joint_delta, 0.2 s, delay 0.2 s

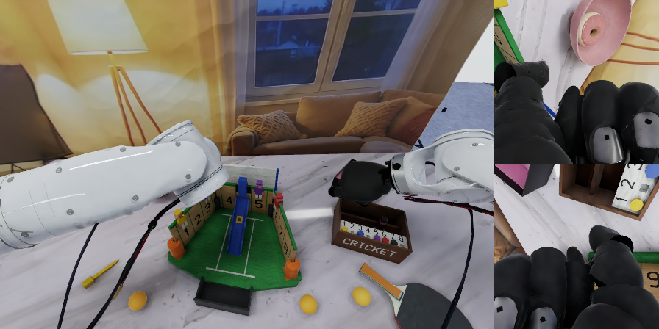R joints -20 -28 0 -86 -55 -35 0, 517 -259 163, 15 -17 -97, -76 -65 0, 22, tips -54 -114 190, -43 -145 199, -50 -116 104, -25 -109 113, -14 -106 107. L joints 21 -59 -6 -95 63 18 -70, 546 132 221, 10 39 -92, 99 -4 9, 30, tips -22 118 209, -9 146 209, -23 116 122, -2 109 119, 11 106 111. Camera 164 -9 619, 72 1 -69, 0 -100 -2

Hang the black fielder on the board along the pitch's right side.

R504488466662272409196503t501499500 L500500500500500500500502t501500500
